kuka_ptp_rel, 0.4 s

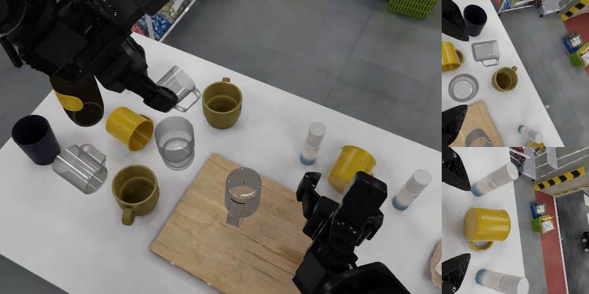R joints -35 -21 54 -88 -65 16 -51, 611 -48 75, 84 5 -54, -2 -99 -12, 92. L joints -87 64 -72 -101 102 69 28, 557 295 256, 55 -9 -83, -43 -89 -18, 92. Camera 183 -15 837, 45 24 -86, 47 -88 0

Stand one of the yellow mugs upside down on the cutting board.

R: PTP_REL {A1 1.29, A2 1.69, A3 0.21, A4 2.54, A5 2.90, A6 -4.44, A7 -0.13}
